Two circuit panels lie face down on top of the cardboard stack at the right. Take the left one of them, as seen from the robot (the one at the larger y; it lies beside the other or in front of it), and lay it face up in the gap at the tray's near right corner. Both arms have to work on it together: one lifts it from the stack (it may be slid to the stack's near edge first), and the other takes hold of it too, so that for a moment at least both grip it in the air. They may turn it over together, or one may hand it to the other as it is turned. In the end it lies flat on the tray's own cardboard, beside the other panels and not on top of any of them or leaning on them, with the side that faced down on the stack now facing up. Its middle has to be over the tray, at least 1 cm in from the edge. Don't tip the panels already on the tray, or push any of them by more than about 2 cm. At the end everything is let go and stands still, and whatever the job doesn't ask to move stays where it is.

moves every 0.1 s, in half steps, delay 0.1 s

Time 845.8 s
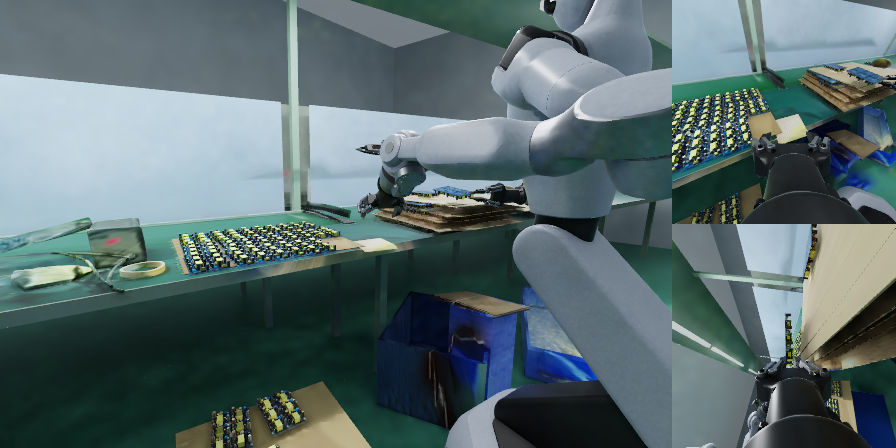C511 R617528549400500499500598521018e756482506 L529538476498554584600496505082e581495338

R444464507534482505490 L493478545504522499494e398480514
R446464508534482505490 L493478545506522499500e398472516
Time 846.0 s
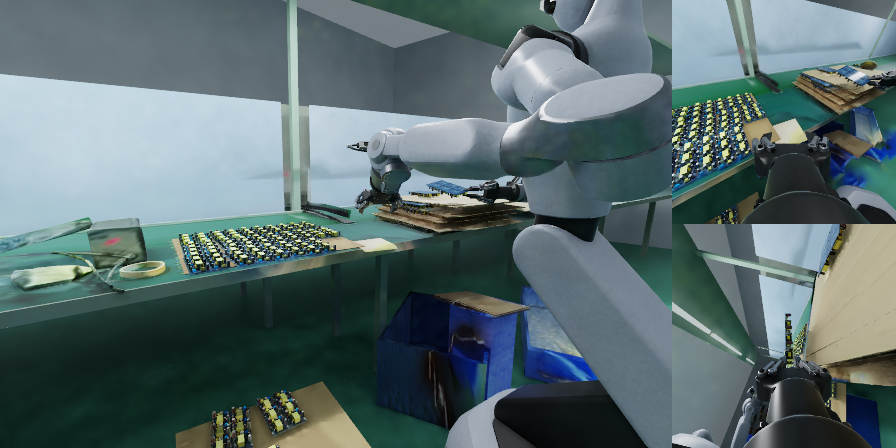C511 R613526549400501494499595530018e753486507 L528536480503553585600496499080e574495339

R446468506532482505490 L495484544504524501494
R444468505532482505490 L495482544504522499500
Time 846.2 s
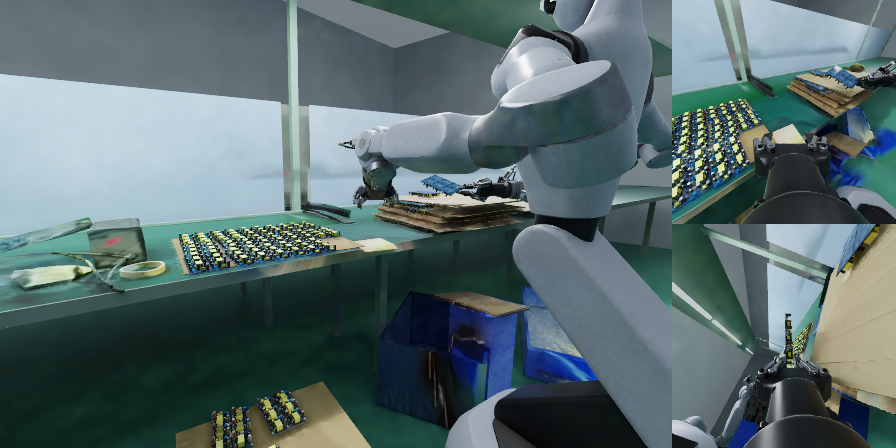C511 R607523549401501485495590543018e748493510 L528533486512551585599496488075e562492342

R444478505532482505490e452528545 L493478545504522499494
R444482505534482505490e451520551 L493480545504522499500e413472537
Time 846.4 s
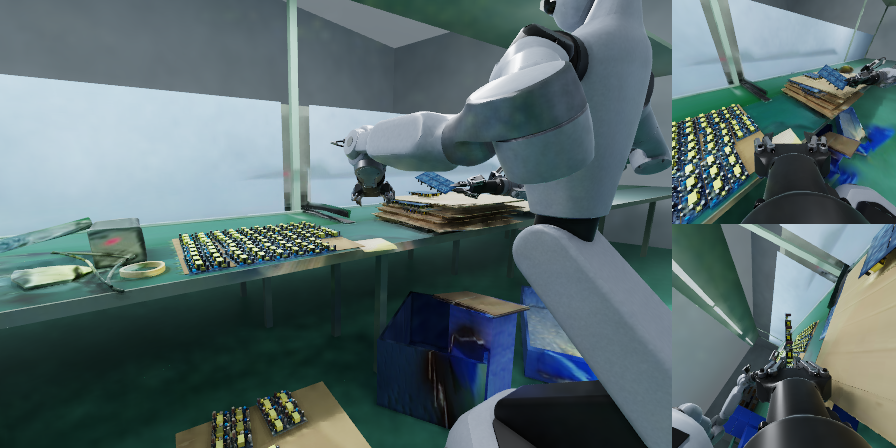C511 R602522549402502481492586551018e745496513 L528532489518550585598495482073e555491344

R444488505534482503490 L493480545504522499494e412466541
R445488503532482503490 L493482543504524499500
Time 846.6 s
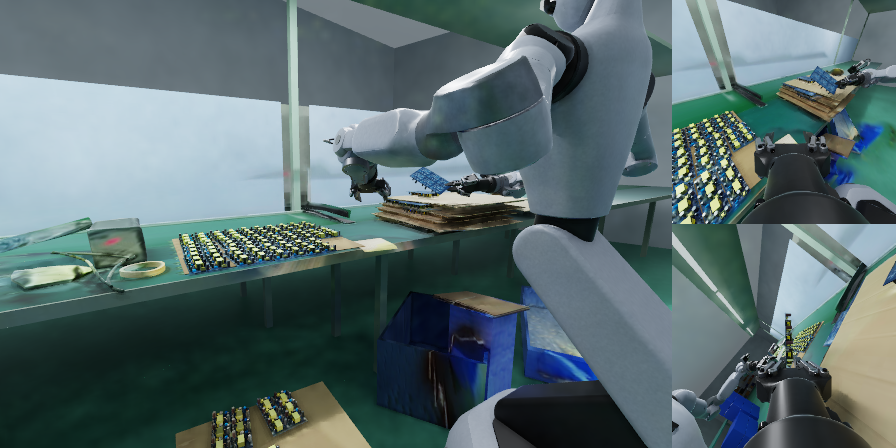C511 R597522549403504475488579560018e740499518 L528529494525548584596495474070e547488348

R445488503532482503490 L493482543504522499494
R447488504532482505490 L491482545504522499500
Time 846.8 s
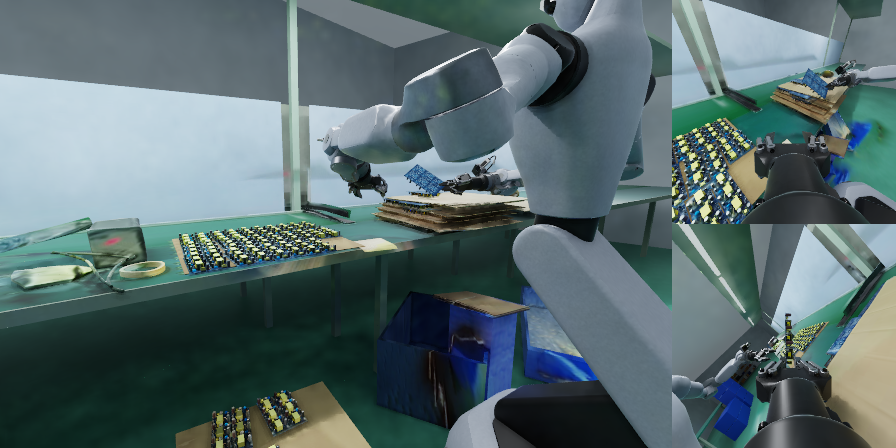C511 R591522549405507469483571568018e734502522 L528527499533546583594495465066e538485353

R445488503532482505490e443496552 L493482545504522499494
R445488503532482503490e443488554 L489482545504522501500
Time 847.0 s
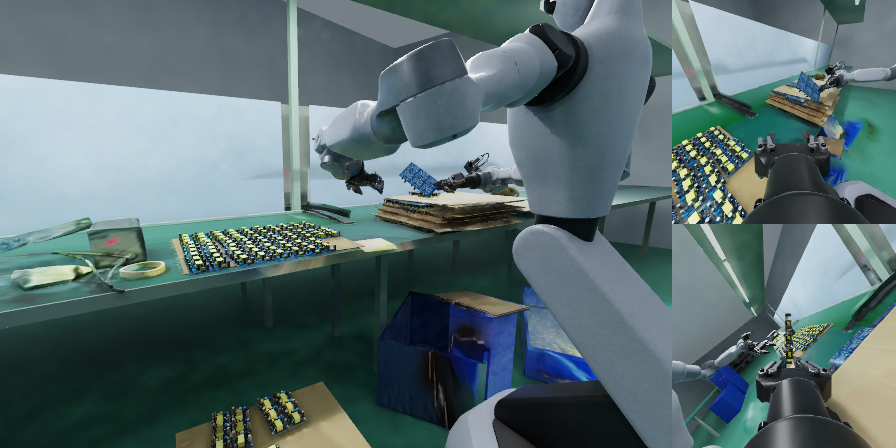C511 R584521550408511463476560576018e726502528 L528524505542543580590495456062e528478360

R447488502532482503490 L491484543504522501494
R445488501532482503490 L489484541502522500500
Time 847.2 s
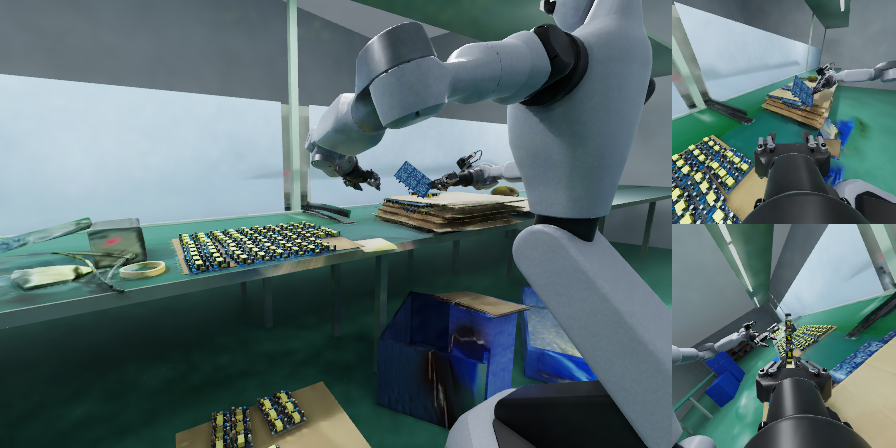C511 R580521550410515459472553580018e722502531 L528522508547542578587496450060e523475365

R445492503532480503490 L491480545504522499494
R445488503532480503490 L491472553509520497500
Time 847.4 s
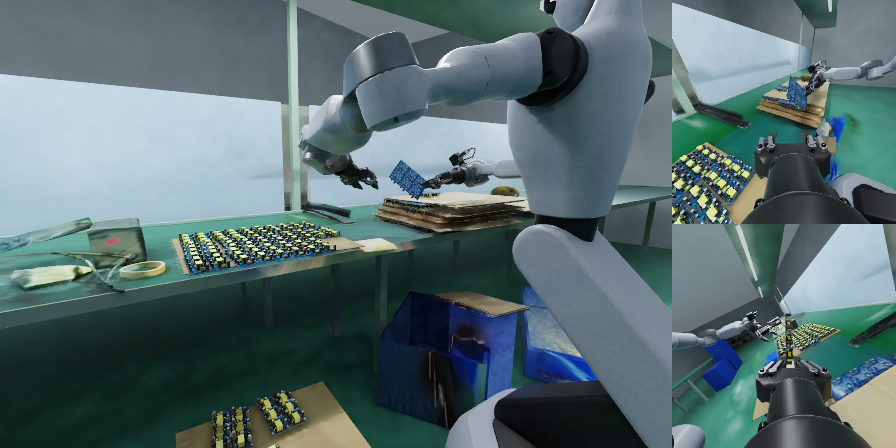C511 R575521550413519455467543584018e715502536 L527521511553542573582496443057e520477372

R445490503532482503490 L489470553507520497494
R447488502532482503490 L490472551506520499500
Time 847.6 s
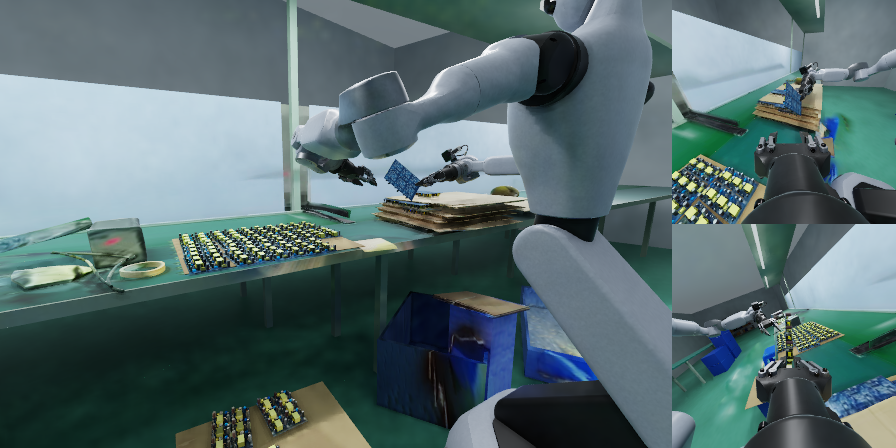C511 R569521550416524452461533586018e708500540 L527519516560540570577497436053e519486380

R449490502532482503490 L488472551506520499494
R455490503528484502490 L491478543504518499500
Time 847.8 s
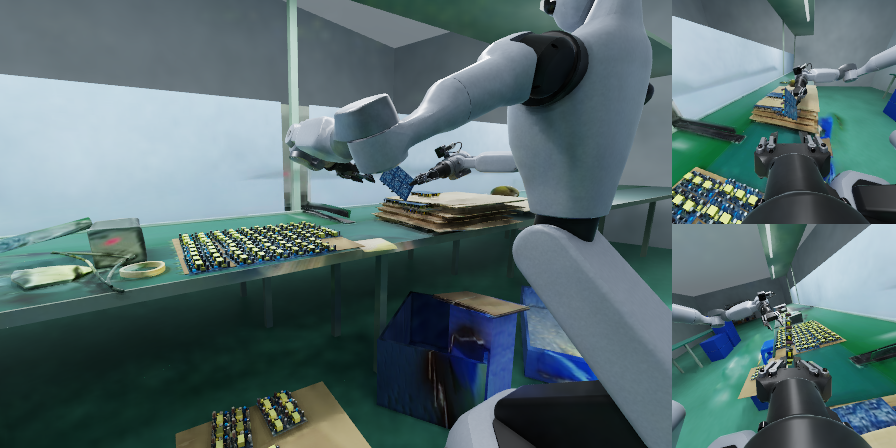C511 R564520550419530450455522586018e701499543 L527516521565538565571498430050e517491389

R465492501518488503490 L491482533504512499500
R474494500514490502490 L494486525504510499500
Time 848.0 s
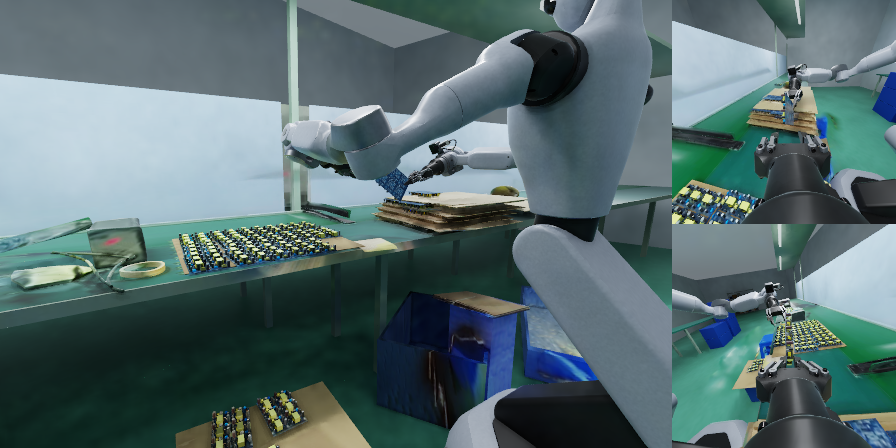C511 R560520550421534449450514586018e696497545 L526514525569537562567499426047e516493397

R478498500514492500490 L495490521502510498500e486482538
R480492501512492502490 L497492522502508498500e483476532
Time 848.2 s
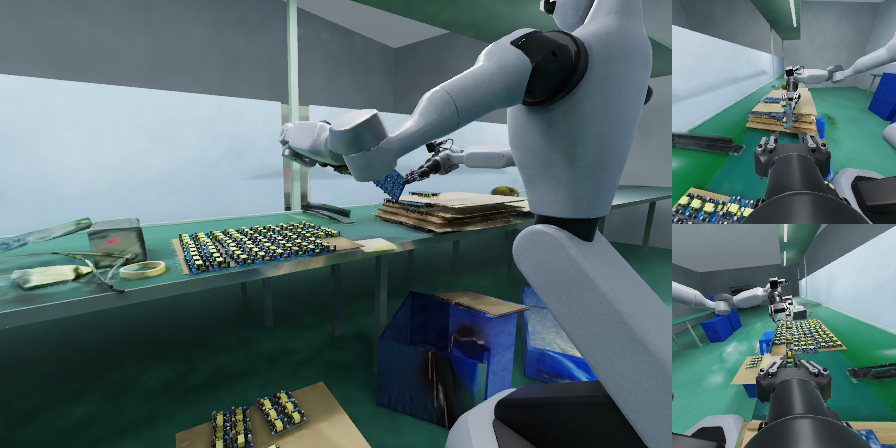C511 R556520551423537448447508585018e692495547 L526512528573535559563499423047e515493402

R484492499510494502490e482478513 L494496515500506500500
R486496500508494501490e486478512 L496496512500506500500
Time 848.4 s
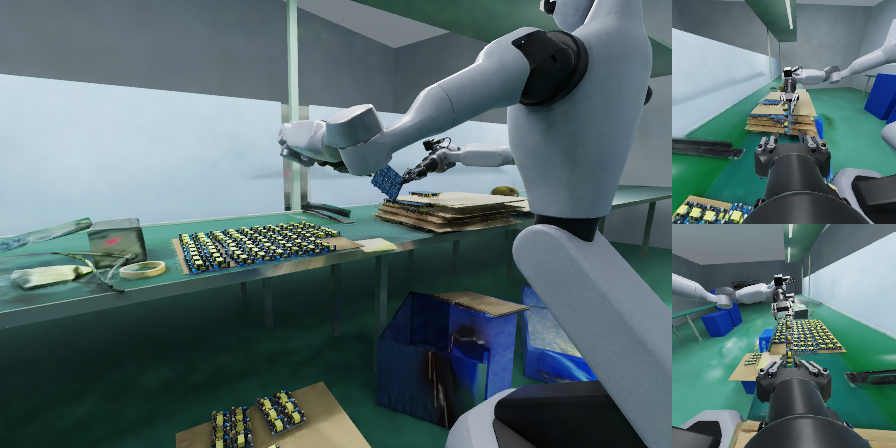C511 R555520551424538448446506584018e690494548 L526512529574535558562499421047e514491405

R490494498506496501490 L498496510
R490496498506496501490 L498496510502504500495e490482513
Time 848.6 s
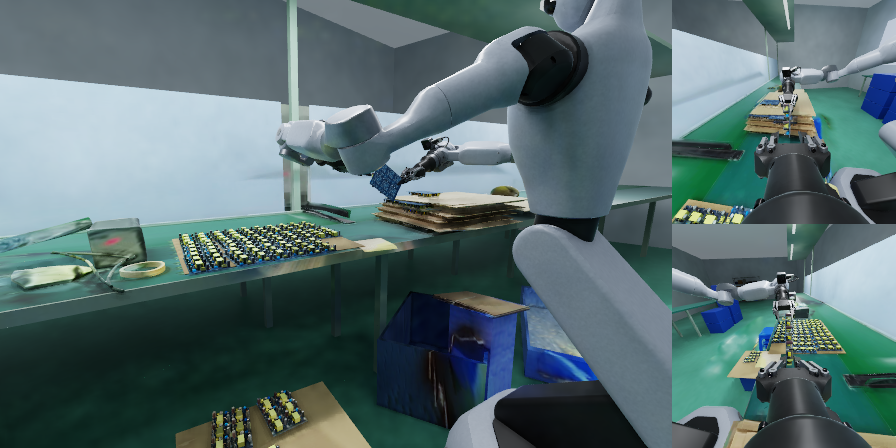C511 R554520551424540448444503583018e689492549 L526511530575535556560500420047e513491407

R488496498508494501490 L498496510502506500495e490476515
R488494496506494501490 L494498509
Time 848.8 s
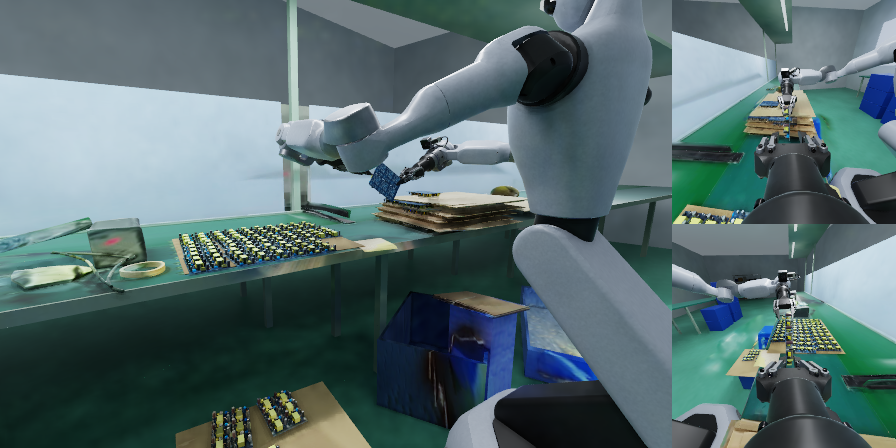C511 R553520551425541448443501582018e688491549 L526511531576534555559500419044e512490409

R494494499 L497500506
hold
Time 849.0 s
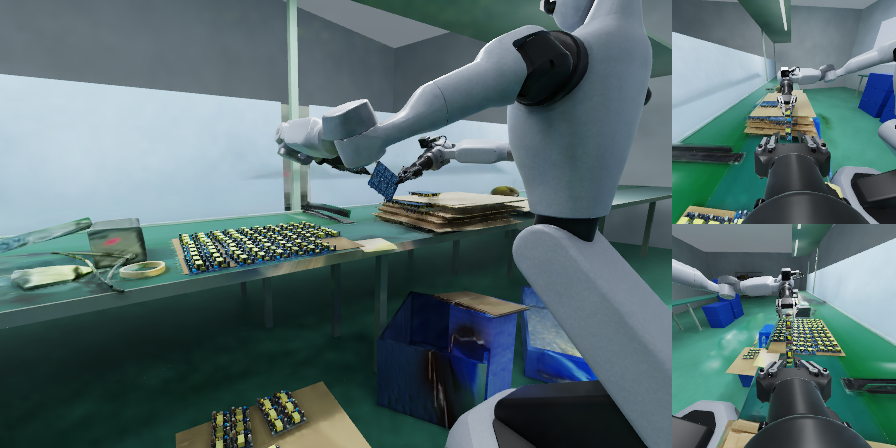C511 R552520551426542448442500582018e686491550 L525510532576535555558501419042e512488410

hold
R500496498
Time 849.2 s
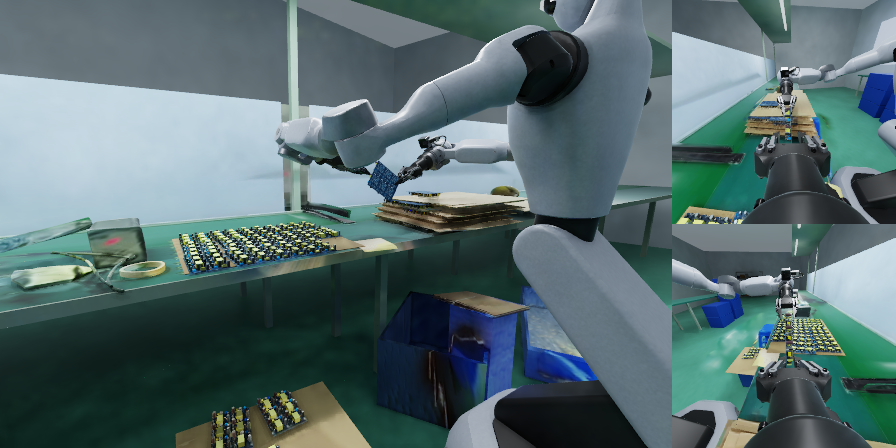C511 R552519551426542447442500581018e686491550 L526511532576535555558500419042e512488410

R501496496
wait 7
L509504508
L516508513
L524510516
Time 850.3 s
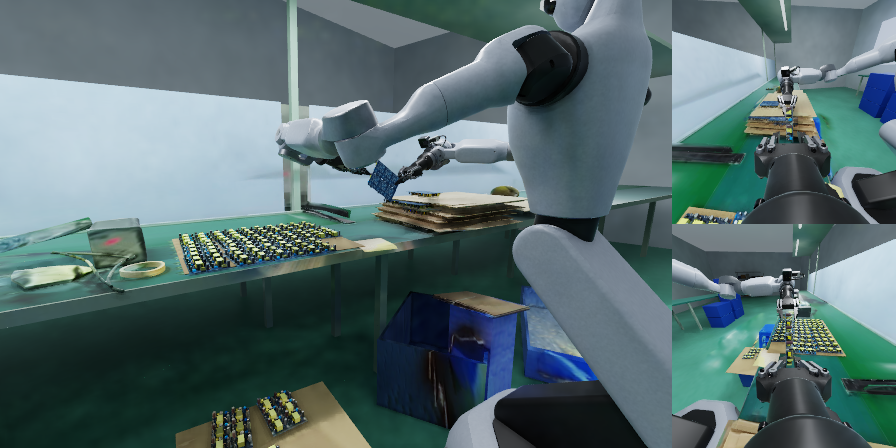C511 R552519551426542447442500581018e686491550 L527511533576535555558501419042e512489411

L524510514
L522510512e494488501
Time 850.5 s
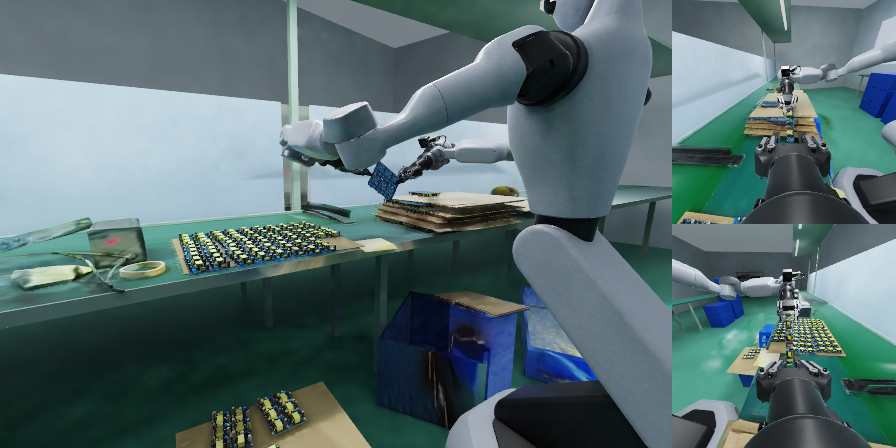C511 R552519551426542447442500581018e686491550 L528512535576535555558501419042e512489411

L519510509e492482499
L510506502
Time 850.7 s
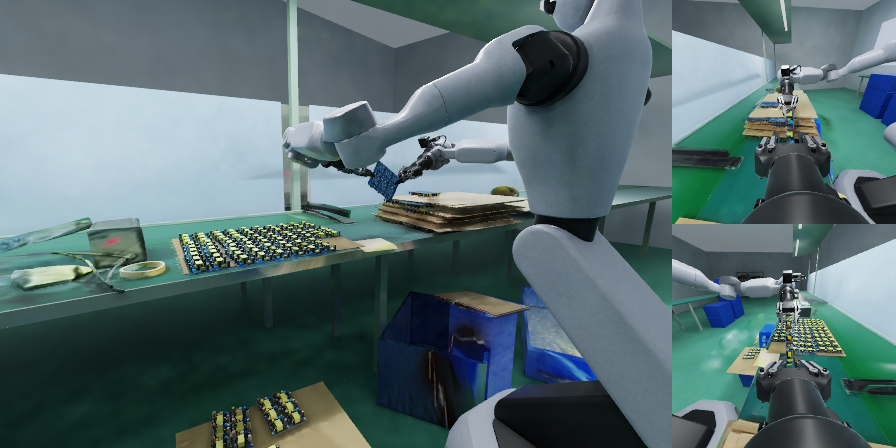C511 R552519551426542447442500581018e686491550 L530513536576534555558500419042e512488412

L508502503
L509502506
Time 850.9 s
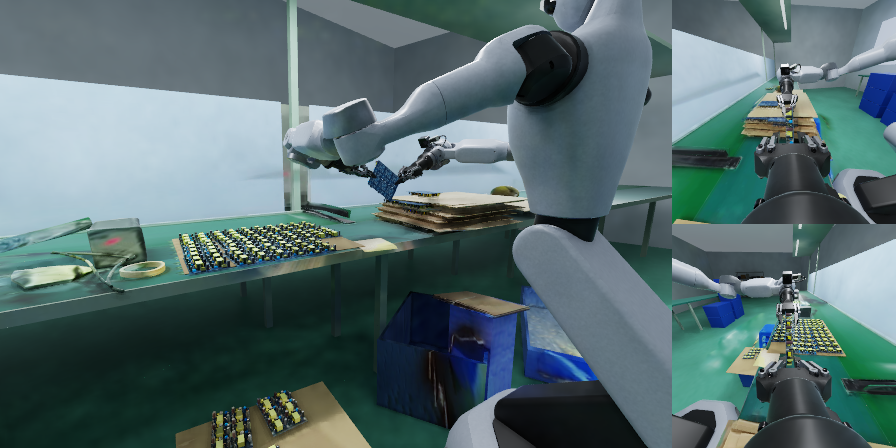C511 R552519551426542447442500581018e686491550 L531513536576535555558500419042e511487411

L511504508
L513506506
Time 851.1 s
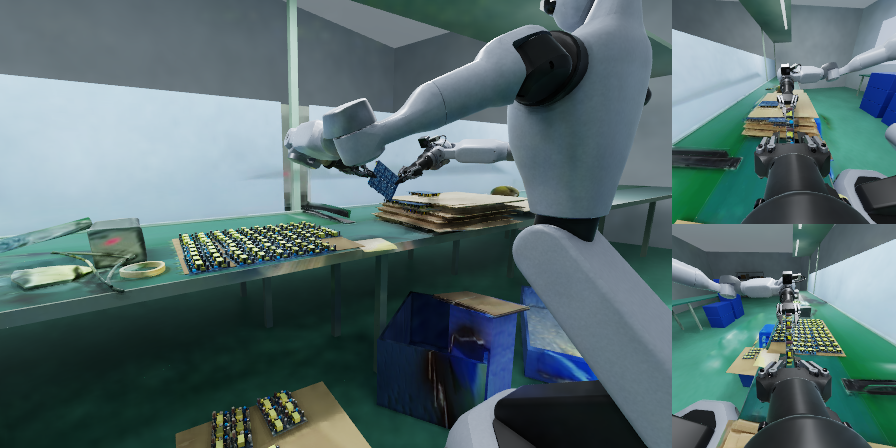C511 R552519551426542447442500581018e686491550 L532513537576535555558501419042e511488412

L510504504e494486501
L506504501500502500460e494484499
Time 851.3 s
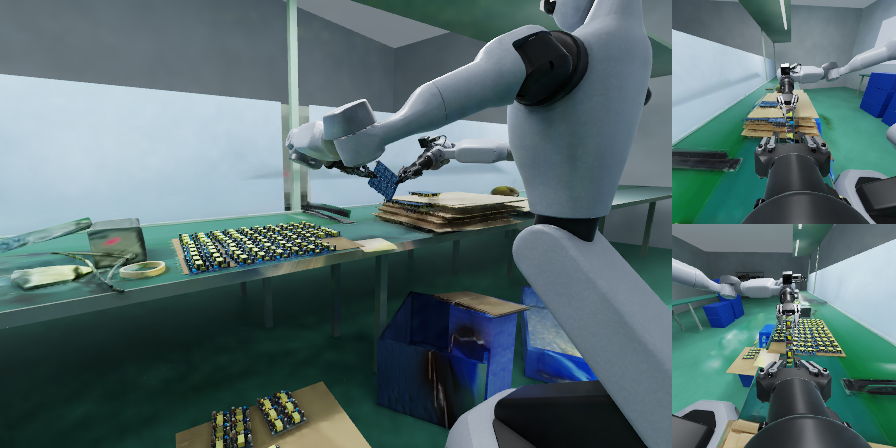C511 R552519551426542447442500581018e686491550 L533514538576534555558501419042e511487412

L500502498500502500460
L500500500498500500470
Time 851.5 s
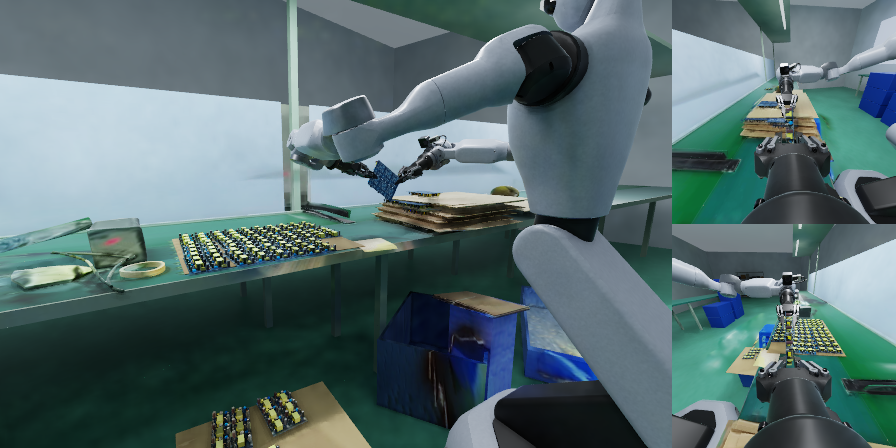C511 R552519551426542447442499581018e686491550 L534514538577534554557501418018e511486412

L498500500500498500483
L498500500500498500483
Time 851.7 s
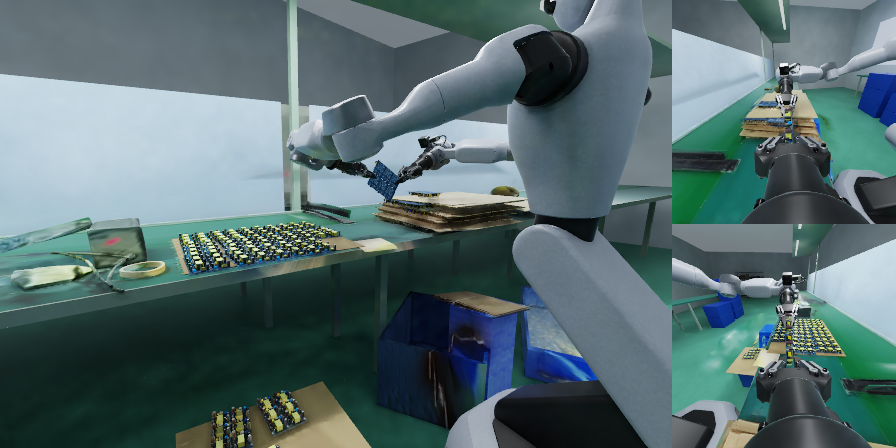C511 R552519551426542447442499581018e686491550 L534514538577534554557500418018e511486412

L498500500500500500483
hold
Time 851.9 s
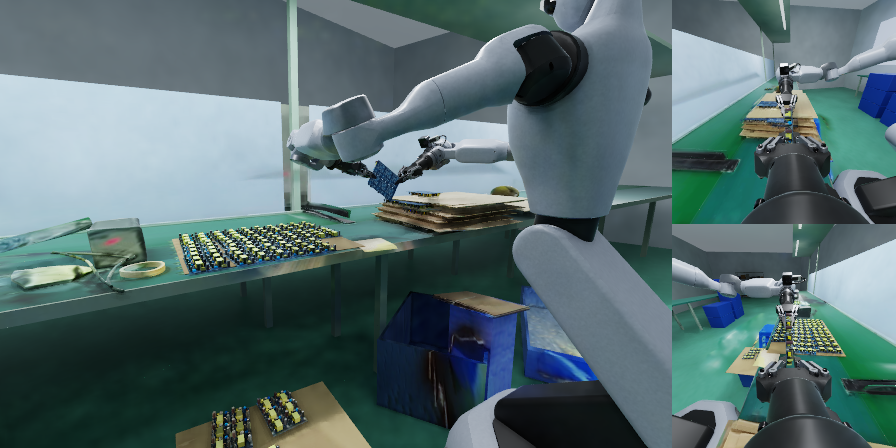C511 R552519551426542447442499581018e686491550 L534514538577534554558500418018e511486412

hold
hold
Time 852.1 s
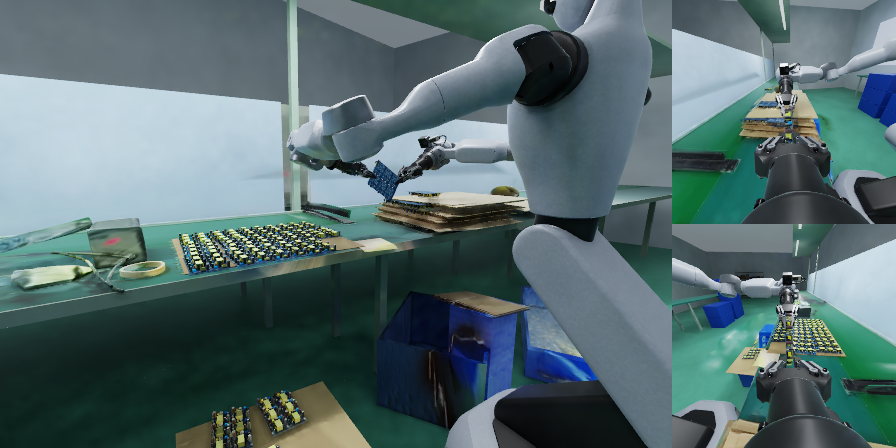C511 R552519551426542447442499581018e686491550 L534514538577534554557500418018e511486412

hold
R500500500500500500528
R500500500500500500528
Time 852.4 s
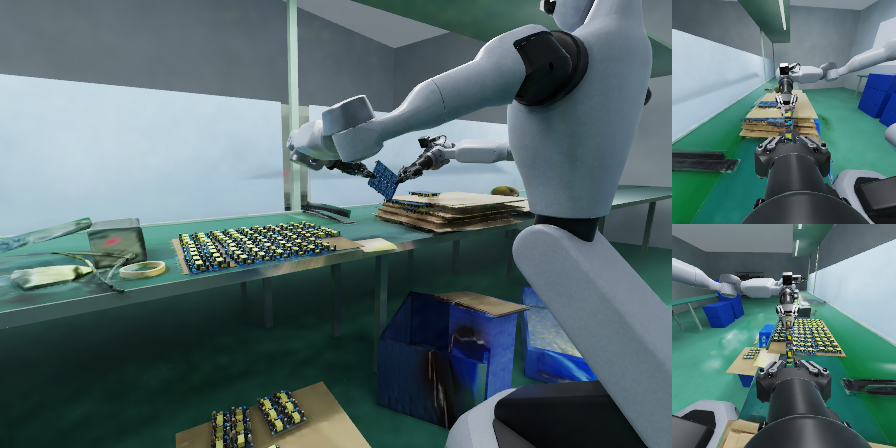C511 R552519551426542447442500581019e686491550 L534514538577534554557500418018e511486412

R500500502502500500524
R500502502502500500507
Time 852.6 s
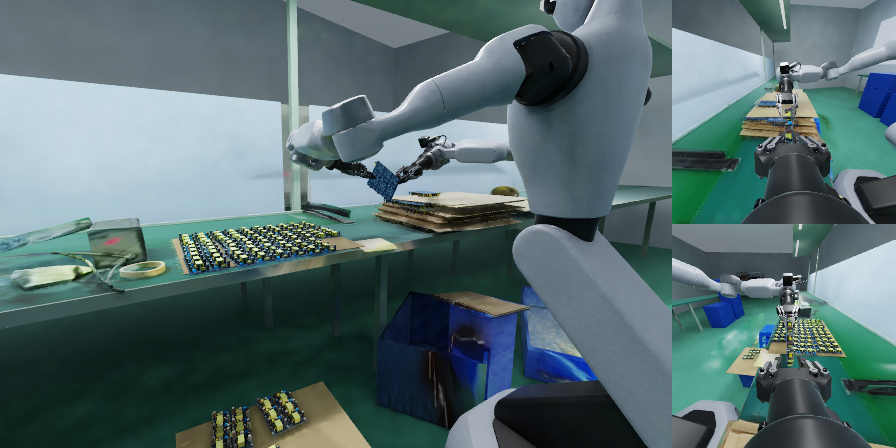C511 R552519551426542447442500581041e686491550 L533515538577535554558500418018e511486412

hold
hold
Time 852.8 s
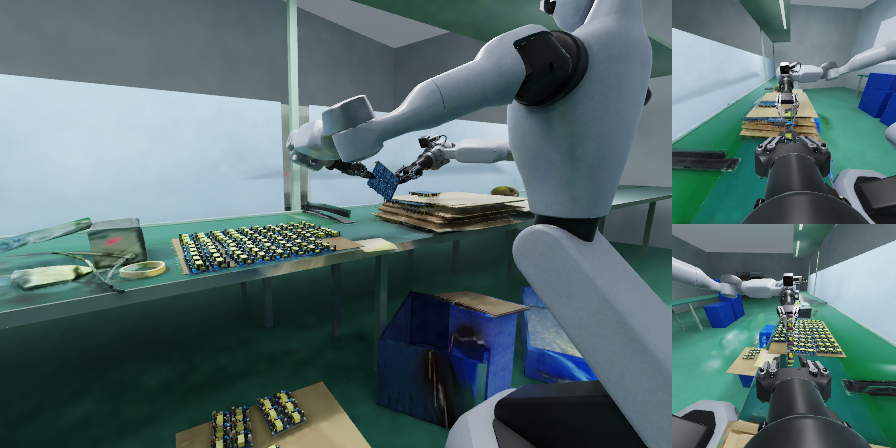C511 R552519550426542447441499581044e686491550 L533514538577535554558500418018e511486412

hold
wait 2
L495494495
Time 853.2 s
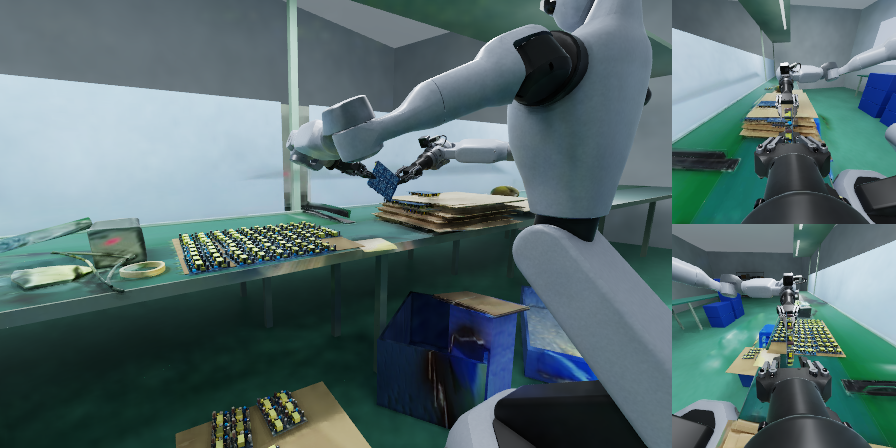C511 R552519551426542447442499581044e686491550 L533514538577534554558500418018e511486412

R502500502 L487490492
R503498505 L475484482501498504490
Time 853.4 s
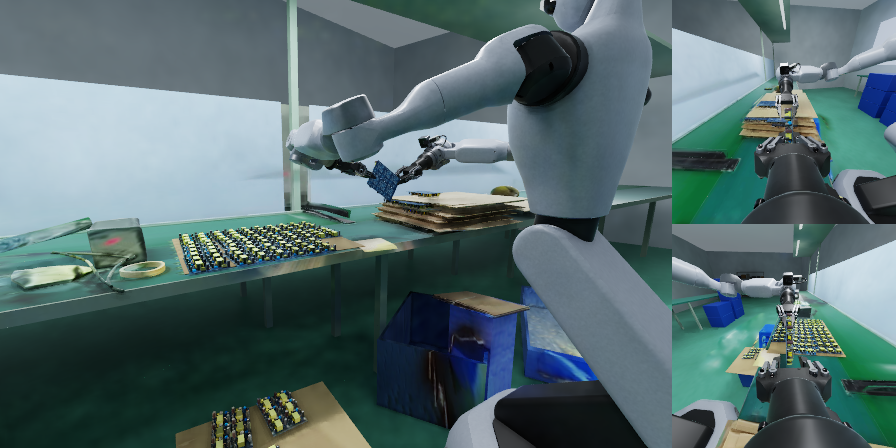C511 R552519551426542447442499581044e686491550 L533514537577534554557500418018e510485412

R505496505 L464484472503496507490
R507496505 L467498464505492517490
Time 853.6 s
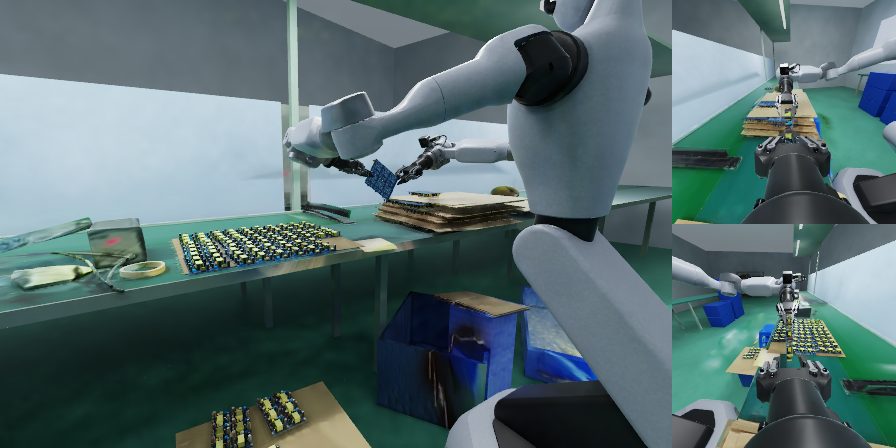C511 R552519551426542447442499581044e686490550 L530512535576535555558502419018e510484409

R509496506 L478516462508490526490e498464427
R507494505e509484506 L487528457509490530490
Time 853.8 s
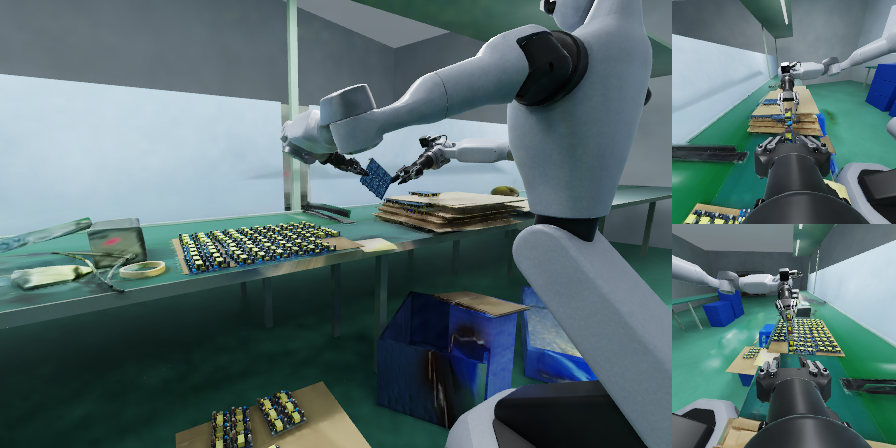C511 R553519551426542447442499581044e687490550 L526512532571539559561508421018e510481403

R507492505e509482508 L491536456507490532490
R507498505 L495540457507488533490
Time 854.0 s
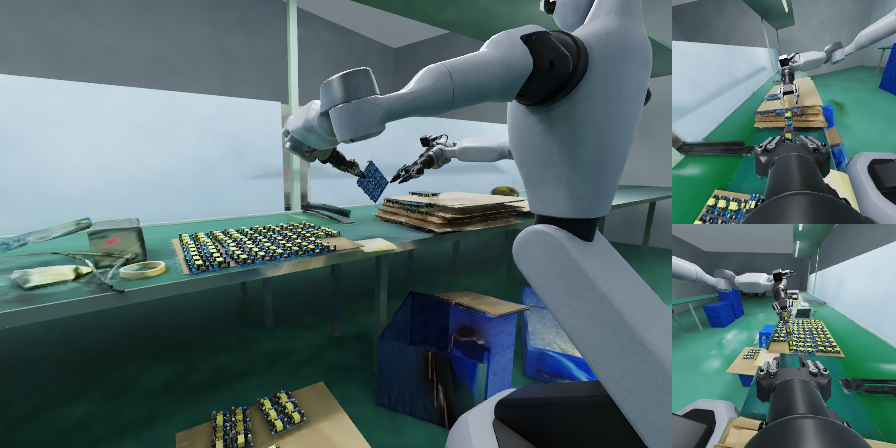C511 R553518552426542447442499581044e687489550 L523515528563545564563518425018e510477395

R508498503 L495538457509488534490
R508496503 L495538455509490532490
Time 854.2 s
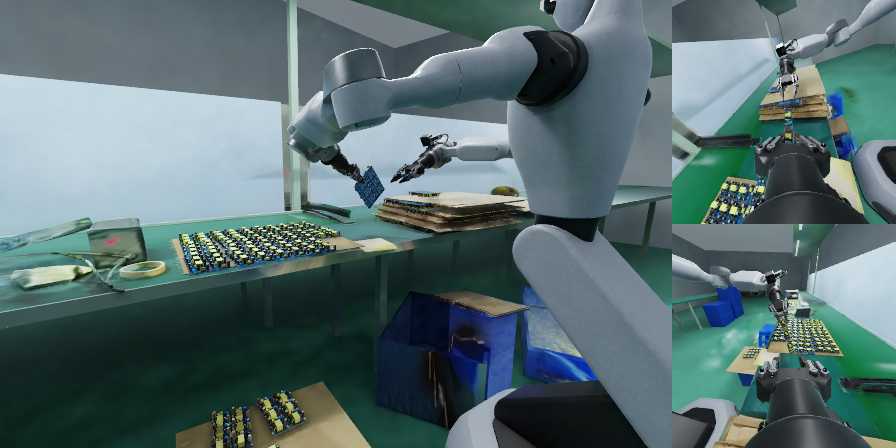C511 R554518553426542448442498581044e688488551 L520519523551551570564532430018e512471385

R507496505 L495538455507490532490
R507496505 L495540455507490532490
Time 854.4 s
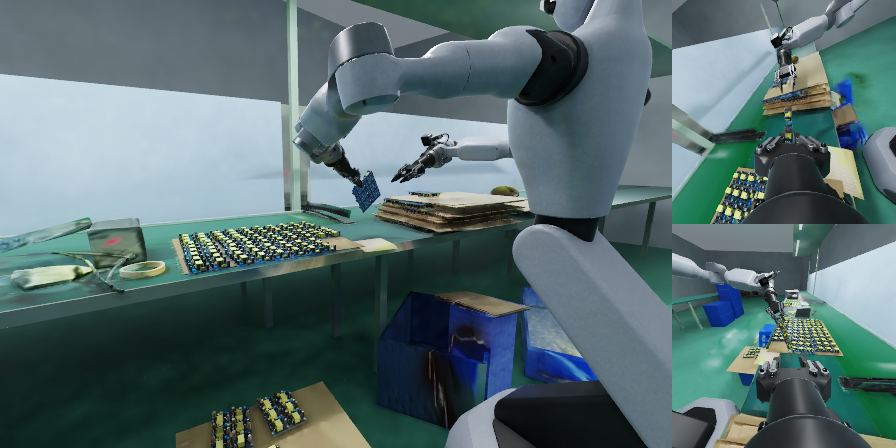C511 R555517553426542448442498581044e688487551 L519521520544553573563539433018e513466379

R507496505 L497538455507490532490
R509496506e509484506 L497540453507488532490
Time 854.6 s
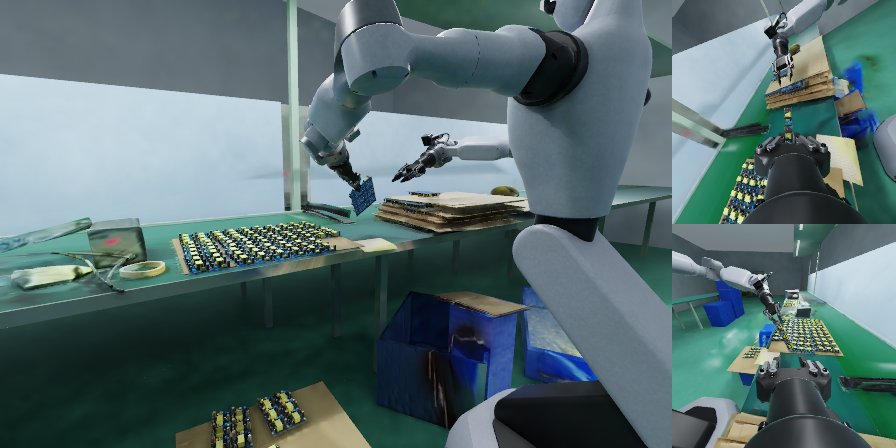C511 R555517554426542447442499581044e689487551 L516525515531555577560552439018e516458372

R507494505e509482506 L497538455509490532490
R509498508 L497540453507490532490
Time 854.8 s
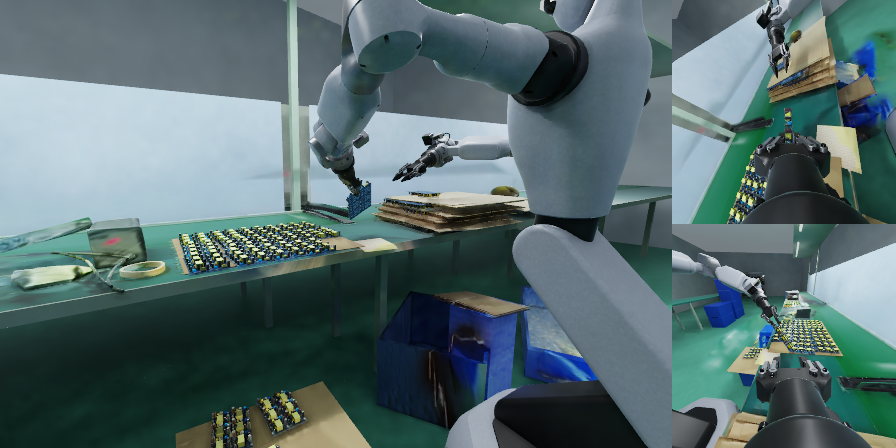C511 R556516554426542447442499581044e689486551 L515527512523555580557559443018e518453369

R508498503 L495542455507488530490
R507498505 L495540455507488530490
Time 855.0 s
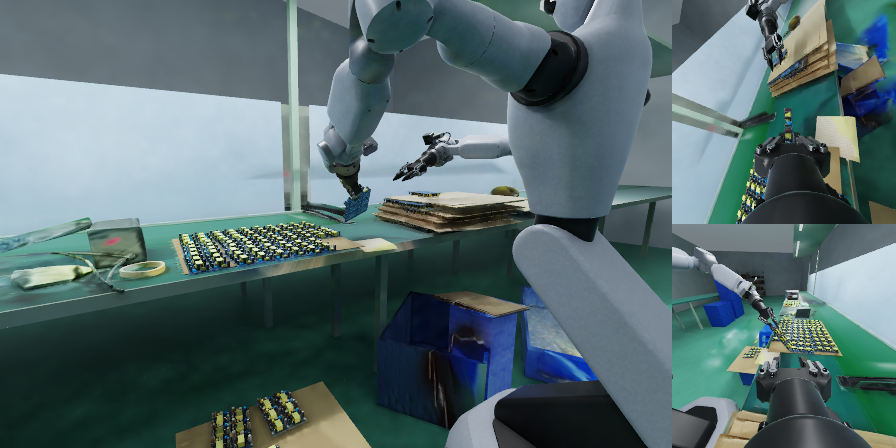C511 R557516555426542448442498581044e690485552 L513530508512554583552568448018e520448366

R507496505 L495542453507488532490
R507496505 L493540454507488532490
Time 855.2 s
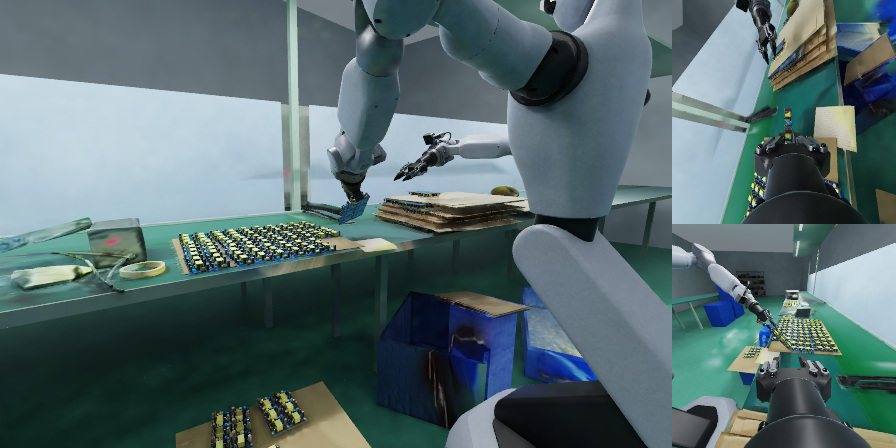C511 R557516555426542447442498581044e690485552 L511533504502552585545576453018e521444365

R509496506 L495542455507488530490
R507494505e507484505 L493540454507488530490
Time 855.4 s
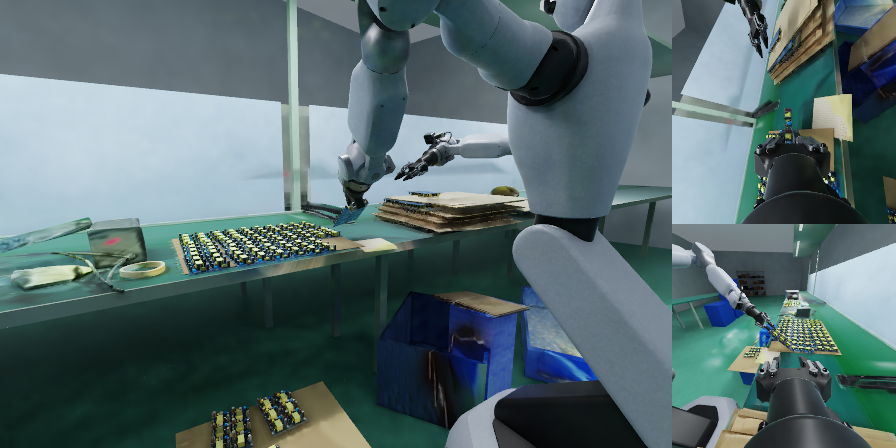C511 R558516555426542447442499581044e691484552 L510536500491549587538582458018e521442365

R507494505e507480505 L493542454507488530490
R505500505 L500528472503494517490
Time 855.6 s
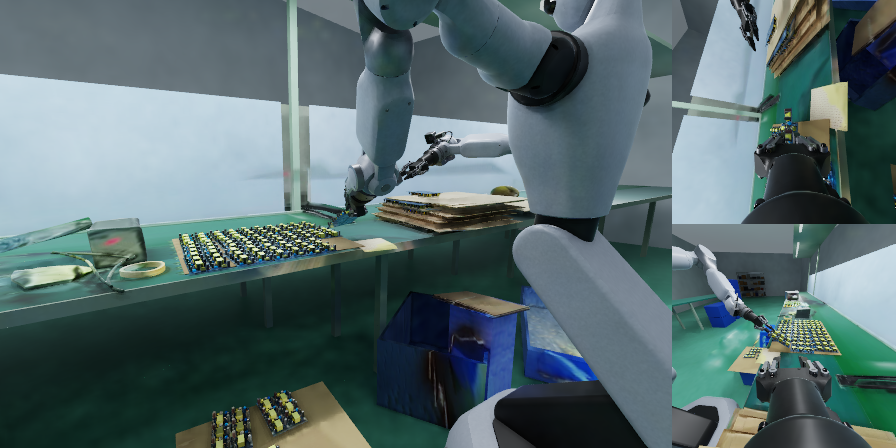C511 R559514556426542447441498581044e692483552 L507540495479542588527589464018e520443366

R505502505 L499530480502496511490
R505498505 L488524484505494517490
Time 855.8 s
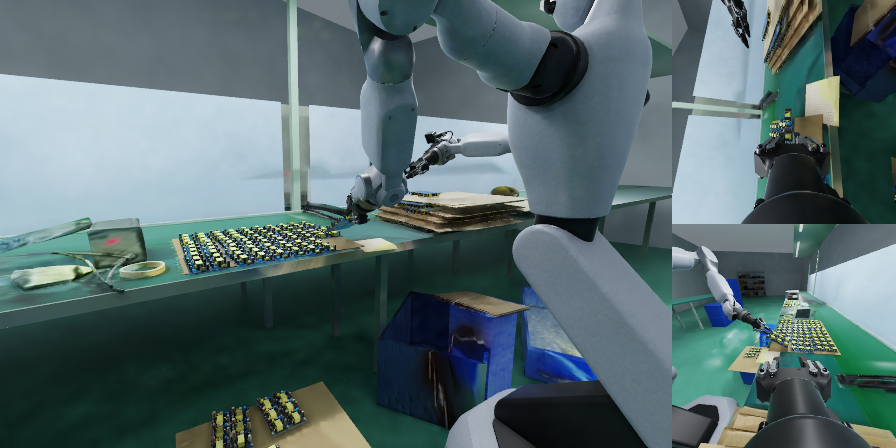C511 R559515556426542447442498581044e692482552 L507541493476540588524591465018e520446367

R506498503 L493534481502494512490
R504498503 L493528491499498506490
